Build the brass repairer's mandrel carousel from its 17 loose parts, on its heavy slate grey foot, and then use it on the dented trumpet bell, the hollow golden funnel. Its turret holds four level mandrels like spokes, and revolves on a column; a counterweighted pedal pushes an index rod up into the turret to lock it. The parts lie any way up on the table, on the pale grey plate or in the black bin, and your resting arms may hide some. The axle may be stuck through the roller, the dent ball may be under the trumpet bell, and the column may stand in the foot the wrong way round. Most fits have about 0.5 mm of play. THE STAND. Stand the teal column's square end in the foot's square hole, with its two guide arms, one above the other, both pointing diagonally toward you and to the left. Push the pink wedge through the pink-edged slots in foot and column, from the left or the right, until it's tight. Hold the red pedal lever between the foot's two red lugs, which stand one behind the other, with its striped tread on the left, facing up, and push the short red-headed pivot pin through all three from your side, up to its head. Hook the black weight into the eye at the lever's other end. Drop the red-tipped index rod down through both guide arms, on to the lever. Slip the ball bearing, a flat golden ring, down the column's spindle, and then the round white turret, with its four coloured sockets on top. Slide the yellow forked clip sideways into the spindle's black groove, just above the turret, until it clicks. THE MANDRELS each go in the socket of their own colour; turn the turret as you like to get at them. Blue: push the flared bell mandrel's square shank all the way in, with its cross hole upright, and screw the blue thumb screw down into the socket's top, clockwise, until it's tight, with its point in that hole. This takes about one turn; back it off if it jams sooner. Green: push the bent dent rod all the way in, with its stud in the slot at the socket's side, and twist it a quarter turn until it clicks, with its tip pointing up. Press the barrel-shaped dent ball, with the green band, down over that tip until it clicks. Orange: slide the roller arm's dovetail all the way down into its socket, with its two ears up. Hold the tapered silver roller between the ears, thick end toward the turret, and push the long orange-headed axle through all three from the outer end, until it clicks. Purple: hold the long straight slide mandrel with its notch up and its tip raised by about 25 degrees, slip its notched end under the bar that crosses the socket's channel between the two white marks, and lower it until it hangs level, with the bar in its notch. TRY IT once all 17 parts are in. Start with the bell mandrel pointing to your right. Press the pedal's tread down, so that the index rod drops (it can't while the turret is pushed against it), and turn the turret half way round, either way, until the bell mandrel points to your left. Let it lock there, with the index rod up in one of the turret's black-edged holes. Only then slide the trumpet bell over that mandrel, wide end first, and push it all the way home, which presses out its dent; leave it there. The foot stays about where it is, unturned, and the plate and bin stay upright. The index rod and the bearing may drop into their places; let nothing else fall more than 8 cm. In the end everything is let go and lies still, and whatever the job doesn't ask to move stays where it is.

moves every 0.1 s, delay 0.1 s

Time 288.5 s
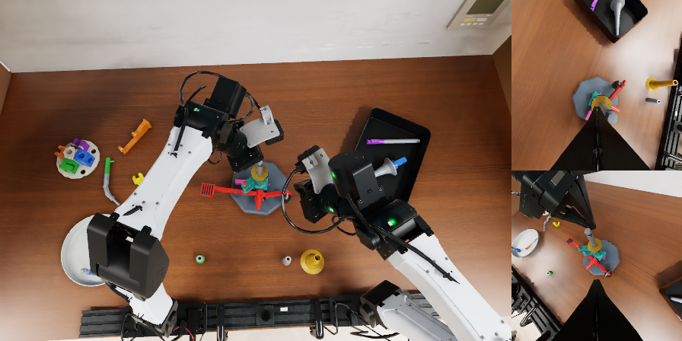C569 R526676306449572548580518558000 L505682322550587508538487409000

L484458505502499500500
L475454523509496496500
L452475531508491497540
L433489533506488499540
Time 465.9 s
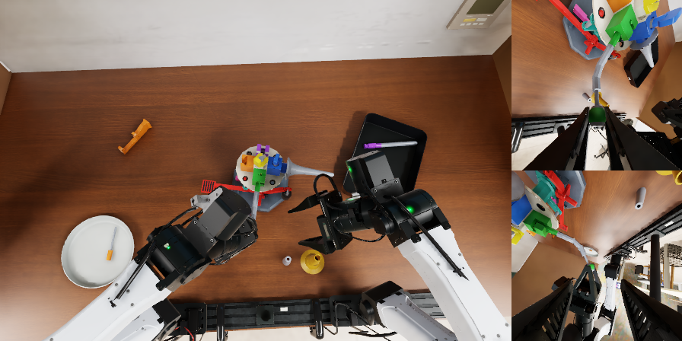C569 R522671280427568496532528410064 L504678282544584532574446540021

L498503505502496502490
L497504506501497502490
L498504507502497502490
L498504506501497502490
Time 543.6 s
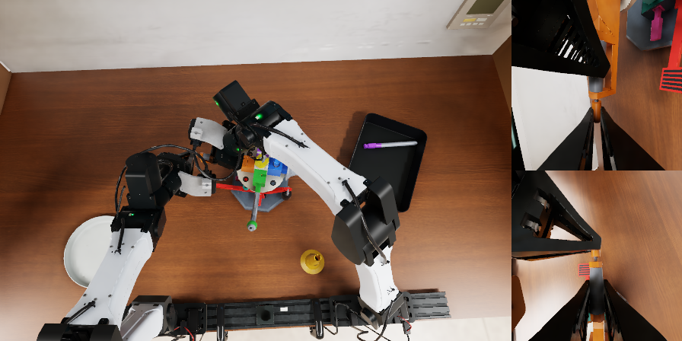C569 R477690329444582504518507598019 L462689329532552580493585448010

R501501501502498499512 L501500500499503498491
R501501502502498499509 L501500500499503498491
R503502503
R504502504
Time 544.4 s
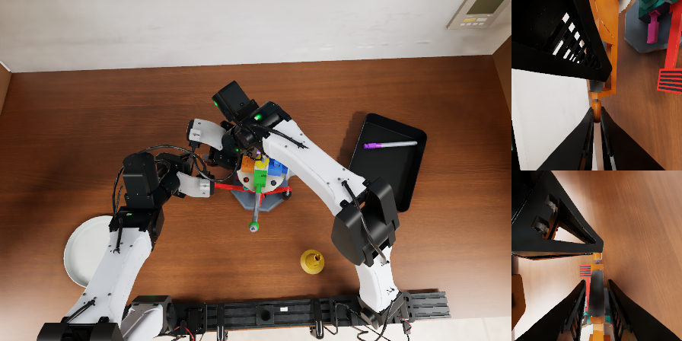C569 R476689328443582504515506599030 L462689328535552578493585447010

R502502503 L501498501
R502502502 L501498501
R501502501 L501498501
R501502501 L501498501
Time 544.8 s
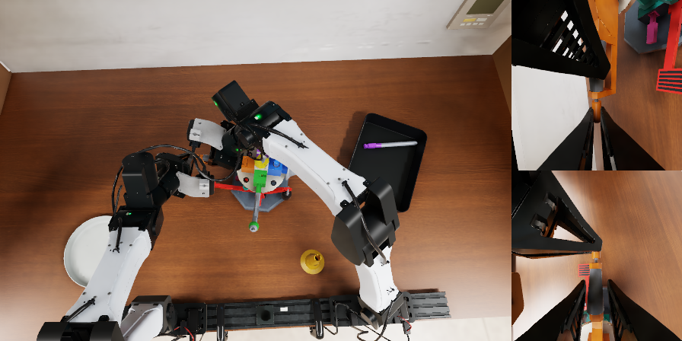C569 R477689328444582504515505599030 L462689328535552578494584447010

L500498501
L500498501
L500498501
hold
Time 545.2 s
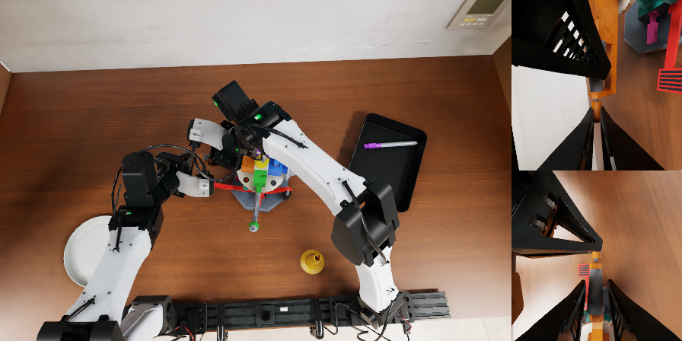C569 R477689328444582504515505599030 L462689328535552578493584447010

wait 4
L501499500
hold
L502499500
L503499500
L504500500
L505500499500499500491
L506500499
L506500499
L507499499
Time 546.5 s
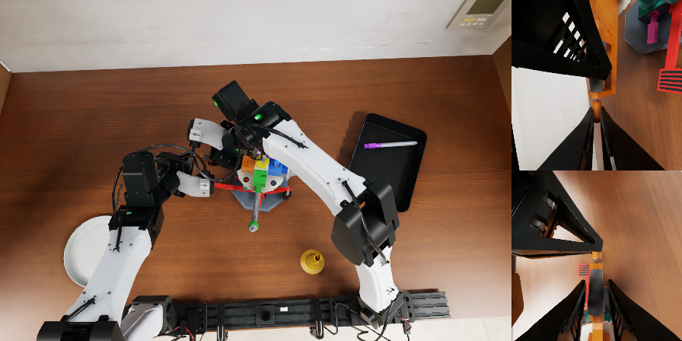C569 R477689328444582504515505599030 L463689328535552578493584447010

L508499498
L508499498
L507499498
L507499498
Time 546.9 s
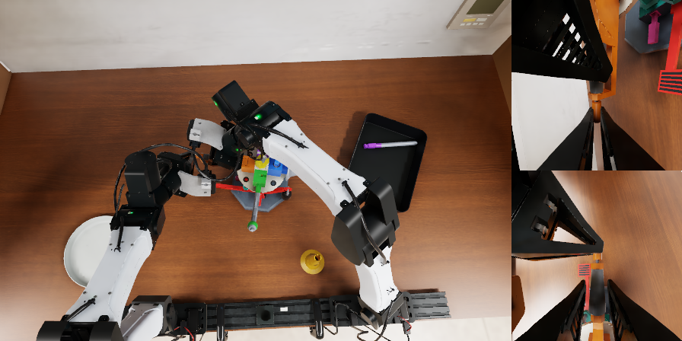C569 R477689328444582504515505599030 L463689329534552578493584447010

L506499498
L506499498
L506499498
L505499498
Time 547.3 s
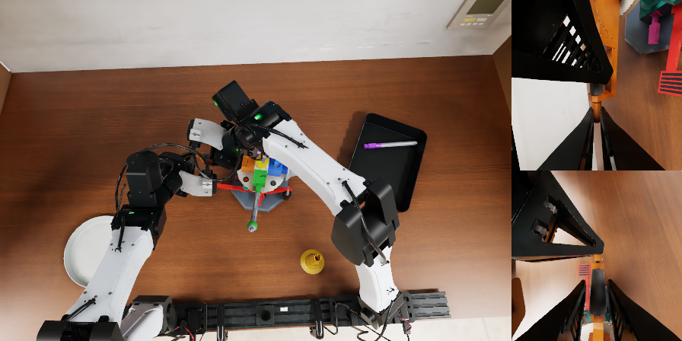C569 R477689328444582504515505599030 L464689329534552578493584447010

L503500498
L502500498
L502500498
L502500498
L502500498
L502501498
L501501498
L501501499
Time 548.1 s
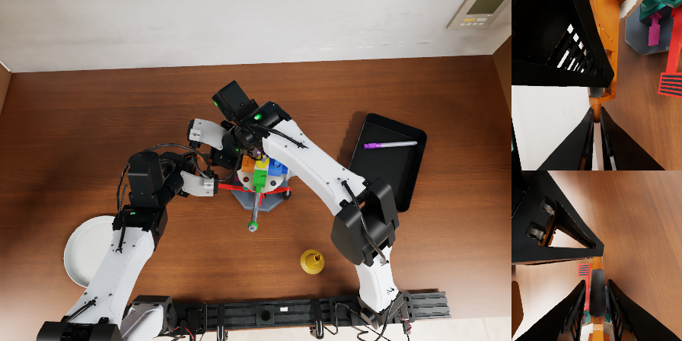C569 R477690328444583504515505599030 L464689329534552578493585447010

L502501499
L502501499
L501501499
L501501499500500499522
L501501499500500499522
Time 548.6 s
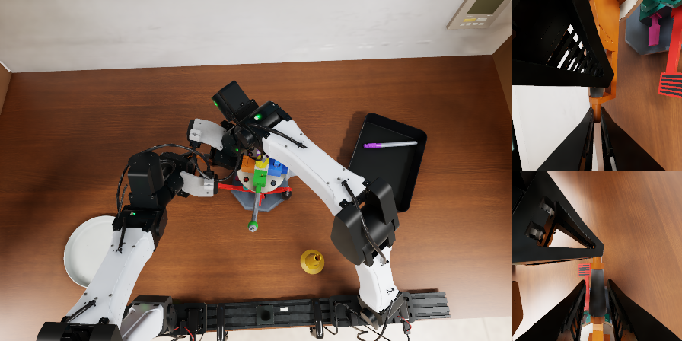C569 R477690328444583504515505599030 L465689328534552578493585447013

L499502500499499500516
L494507501497497501500
L494508501497497502500
L494507501497497502500
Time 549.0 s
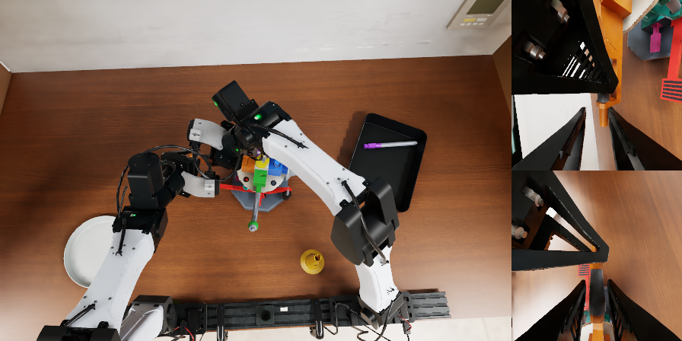C569 R477690328444583504515505599030 L466687328537549579493586449031

L495506501498497501500
L495505502499497501500
L495504502499497501500
L495503502
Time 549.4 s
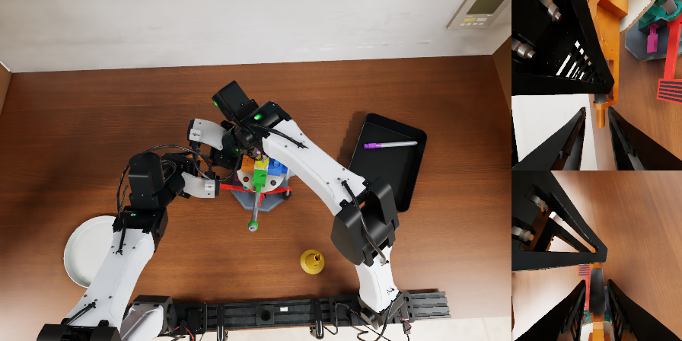C569 R477690328444583504515505599030 L466688328537551577494585447031

L493500502501497502500
L493500502501497502500
L493500502501497502500
L493500502501497502500
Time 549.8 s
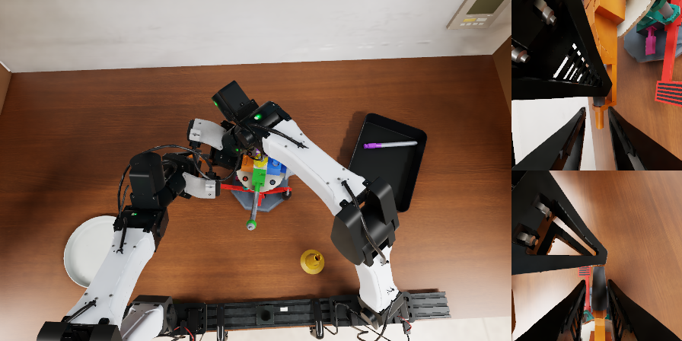C569 R477690328444583504515505599030 L467689328538551577494584447031

L495499502501498502500
L497499502
L498498501
L499498501
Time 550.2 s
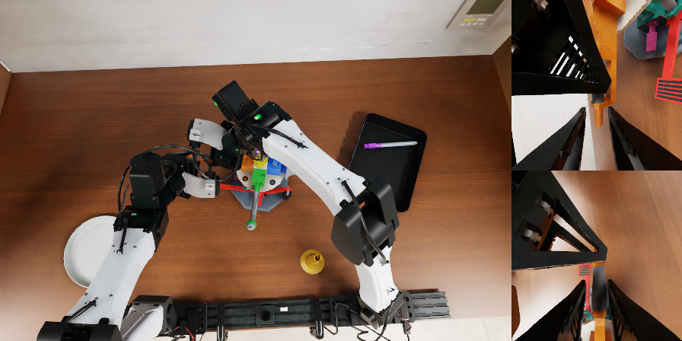C569 R477690328444583504515505599030 L466689328535552578494584447031

hold
hold
R504497499 L498500495499500500500
R508493498499500499500 L496501489497500500500
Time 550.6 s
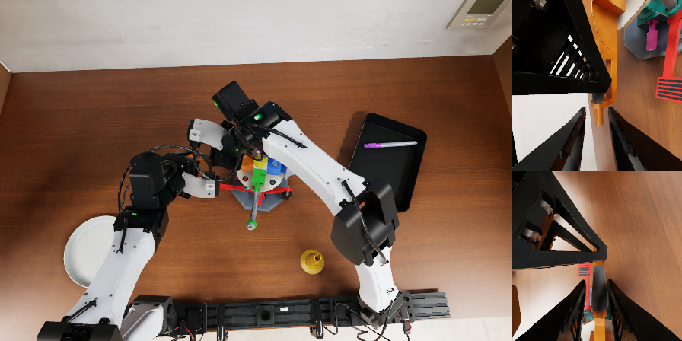C569 R477690328444583504515505599030 L465689328535552578493584447031

R511488497 L495498483497500500500
R512481500 L494492482498501499500
R514474502501501501500 L496493475496502497500
R517468501501501501500 L499498468492503495500
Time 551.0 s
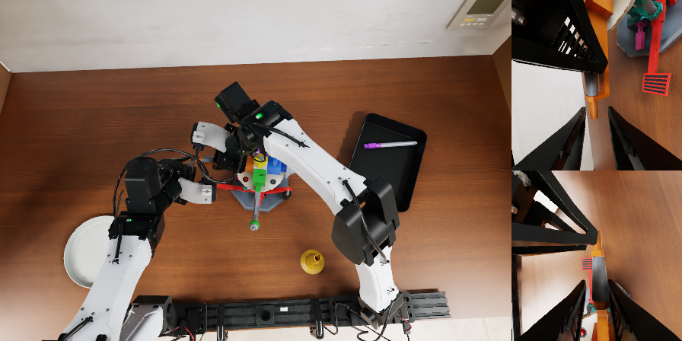C569 R480691326448585500516510598030 L463689323534556576493581442031

R523455505501507501508 L503487472487502489525
R529446509502513500508 L506476478484501484525
R539443517502524499500 L511459499482498479512
R548445524502533497500 L515449515481497476500
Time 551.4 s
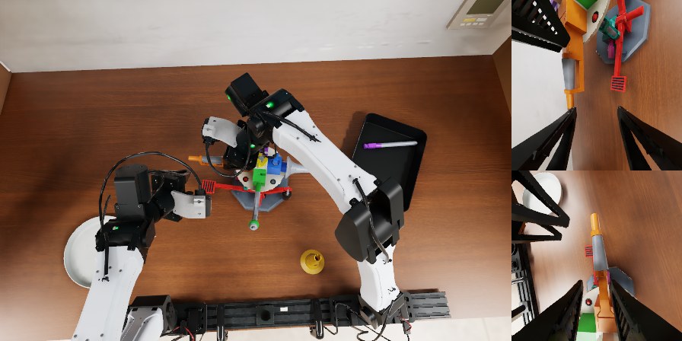C569 R488685326452588497523516596037 L462689311538568562500567426055

R554457525500539494500 L519458524475496474500
R554468526498542493500 L520466527472494473500
R553478523497543492500 L522472531471493474500
R553481523497544492500 L523476532470492475500
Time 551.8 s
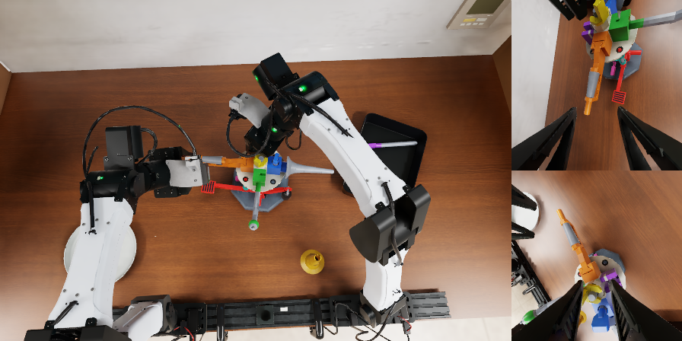C569 R504678331461592507557518580037 L467679317551575542516539409055

R554482521498545493500 L524483535470491477500
R554482521499545493500 L524488537469491478500
R555484519500545493500 L525496537471491480500
R555487518500546493500 L525502537473491482500
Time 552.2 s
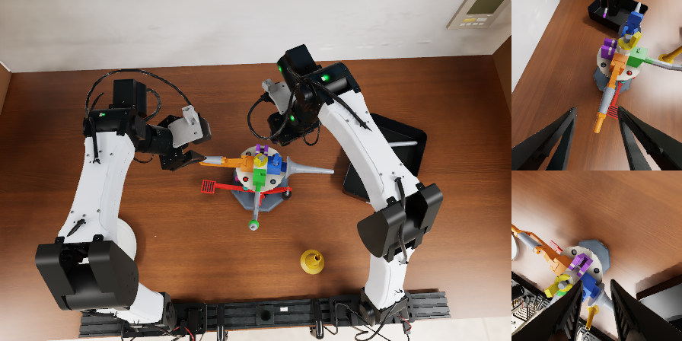C569 R520678337474596512586517548037 L471677328563576520530500405055

R556489518501546493500 L523506531476492485500
R557491515500546493500 L522507528478493486500
R558494514501546493500 L520508523481494488500
R558497514501546492500 L519508520484495490500
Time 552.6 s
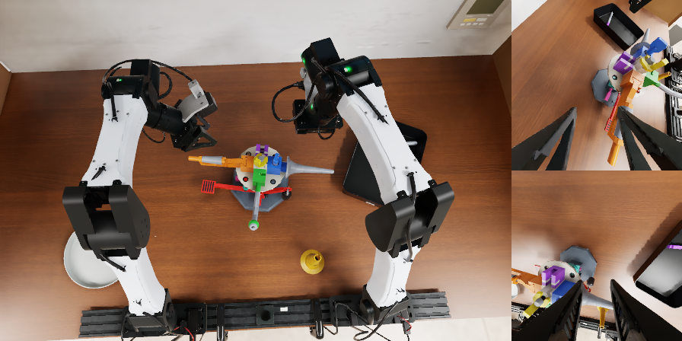C569 R535679342487598516599512506037 L476682338570571505536471412055

R559502513501546492500 L517508516488496492500
R560506512501547492500 L515508516491497493500
R561512512501547492500 L512502510494498494500
R561515513501547492500 L510498506496499495500
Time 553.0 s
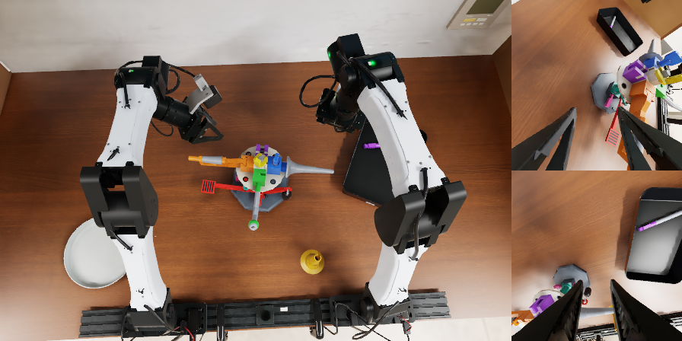C569 R551681346500598518592507462037 L479687344573568499538458418055

R562520513501546492500 L509494502498500495500
R563525512501546492500 L509492502499500496500
R565528511501546491500 L509494501499500496500
R566530509501545491500 L508494502499500496500
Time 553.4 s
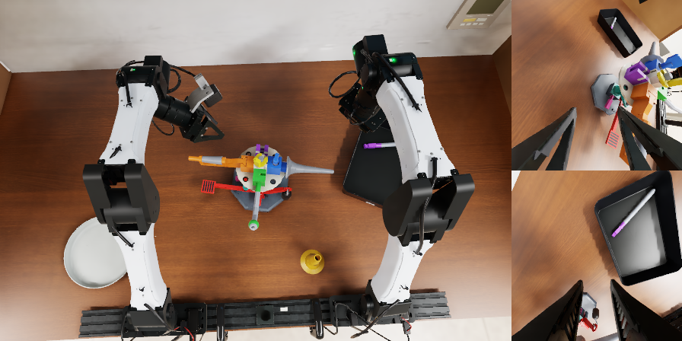C569 R568687350512598515567503425037 L480687344574568499539456419055

R566533507501543491500 L507496501499500497500
R566536505501540491500 L504498501
R560536503501534492500
R553535501501529492500
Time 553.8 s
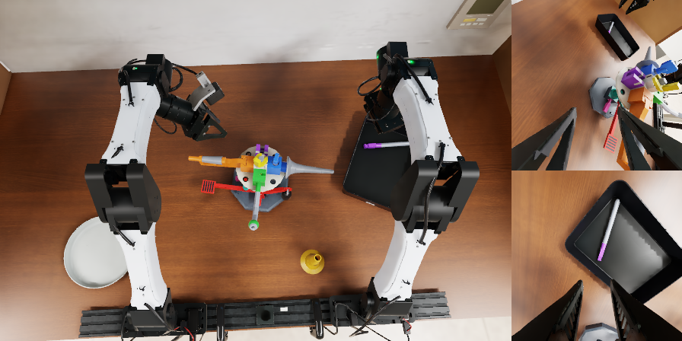C569 R586698354521597508531502405037 L481686345576565498537455419055

R543532500500521493500
R536530500500516494500
R527529495498510495500
R521528489495506495500
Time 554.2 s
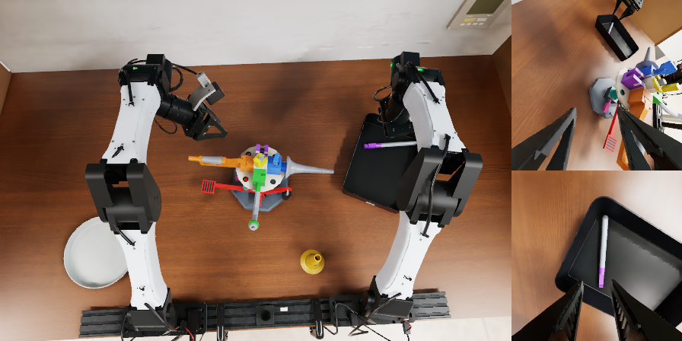C569 R597709356524597505511503401037 L482686345576565498537454419055

R515519489495504495500
R512510493497503495500
R511502496499503495500
R511500497500503495500
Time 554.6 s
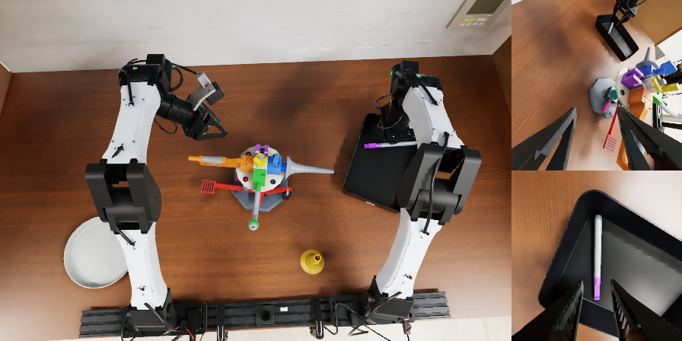C569 R599715354524597501509499400037 L482686345576565498537454419055

R511500497500502495500
R511500496499502495500
R509499496499502495500
R507498498500502497500
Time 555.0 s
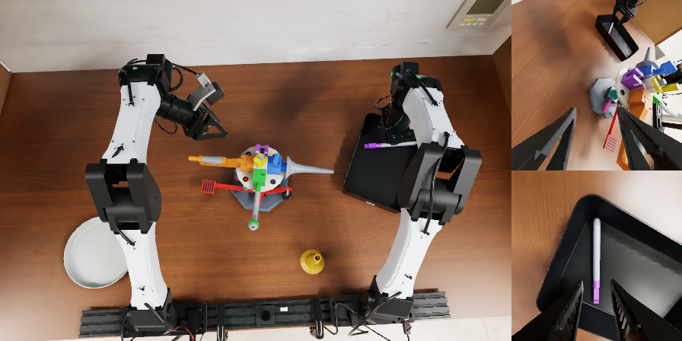C569 R601716354526596500508498400037 L482686345576565498537454419055

R503499499
R501498500
hold
hold
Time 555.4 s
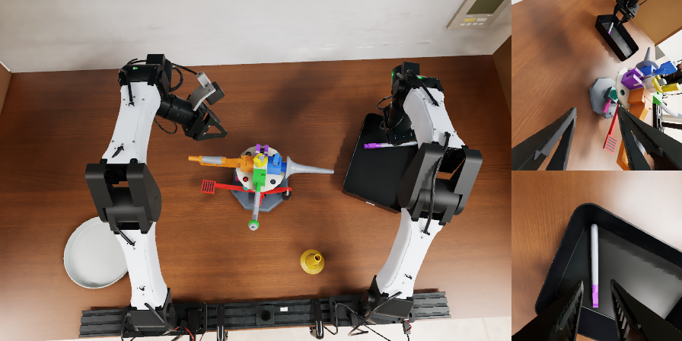C569 R602716353529596500506498400037 L482686345576565498537454419055

hold
R502505501
R505510503501500499500
R506517502
R506520500
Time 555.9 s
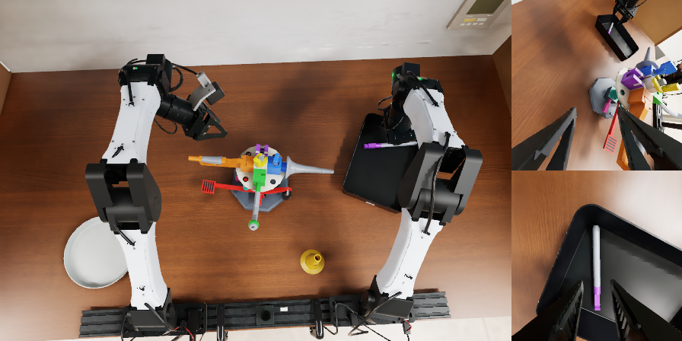C569 R603717354529596502505500400037 L482686345576565498537454419055

R505522498
R504521498
R503518498497499500500
R502516498
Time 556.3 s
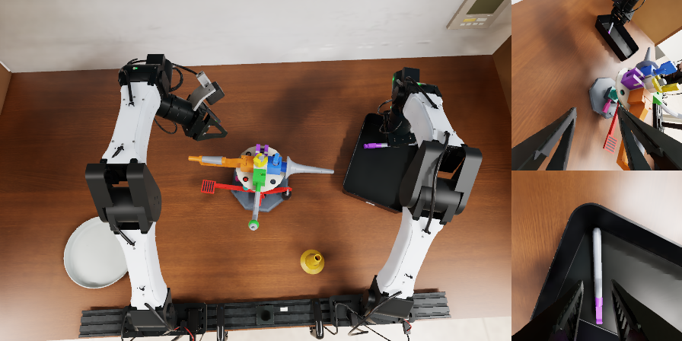C569 R604721355530595502504501400038 L482686345576565498537454419055

R503515499
R503516498
R503517498497498501500
R502516498497498501500
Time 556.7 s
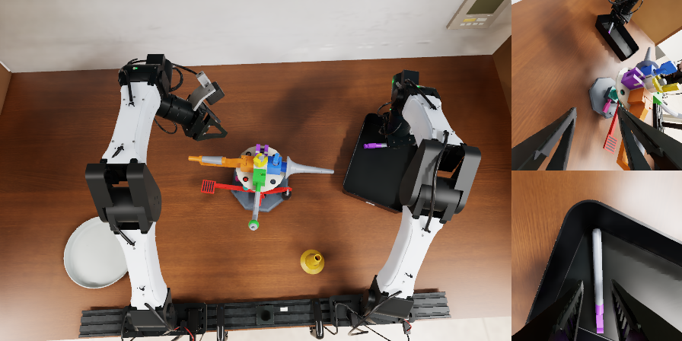C569 R605724355530595502504501400038 L482686345576565498537454419055

R501513498498498501500
R500510499498498501500
R499508498498498501500
R499506499498498501500
